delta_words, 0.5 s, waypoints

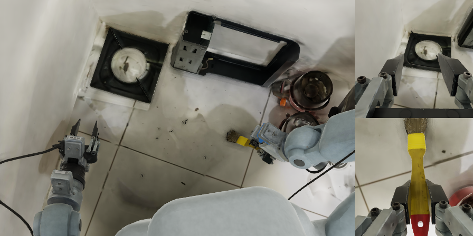R 250 1368 169, -18 98 11, 53 0 85, 18. L -233 1166 210, 9 50 86, 99 0 -10, 42. Camera 1459, 0 98 19, 100 0 0

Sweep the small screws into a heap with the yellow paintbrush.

R left 43 down 1 away 41 ccw 11 close 18 L right 0 open 1
